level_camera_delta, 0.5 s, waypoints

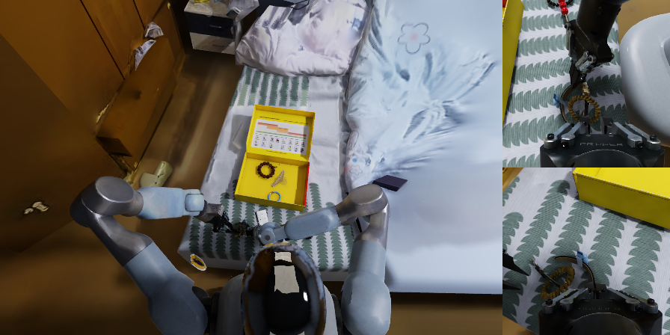R -32 1237 376, -27 90 34, 94 18 29, 3. L -114 1179 354, 43 90 -8, -22 1 -98, 17. Camera 1267, -2 87 50, 100 2 0

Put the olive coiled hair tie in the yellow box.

R500500500500500500497 L501512493499504500503
